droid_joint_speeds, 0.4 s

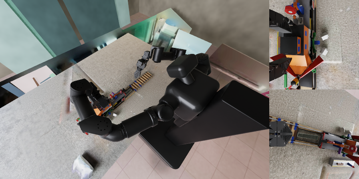R joints -53 -37 54 -122 0 57 77, 420 4 165, 0 50 -87, 96 23 13, 0. L joints 61 109 67 -82 -23 -78 -63, 416 429 198, 17 -1 -99, 0 100 -1, 71. Camera -38 468 996, 38 -36 -85, -70 -71 -1

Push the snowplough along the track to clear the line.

[0.00, 0.00, 0.00, 0.00, 0.00, 0.00, 0.00, 1.00, -0.27, 0.02, -0.18, 0.03, 0.44, -0.08, -0.37, 0.34]
